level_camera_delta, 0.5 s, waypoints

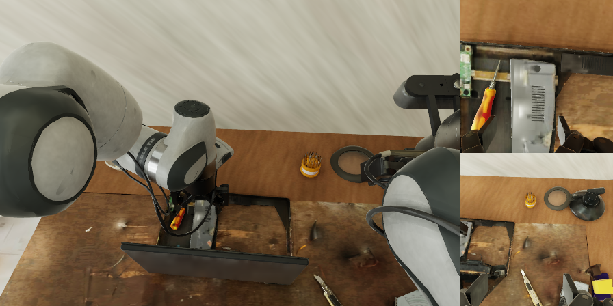R 264 424 346, 2 87 49, 100 -1 -2, 89. L -68 790 537, 1 100 1, 100 0 -3, 76. Camera 839, 1 73 69, 100 -1 0

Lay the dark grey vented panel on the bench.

L506548496499500501499
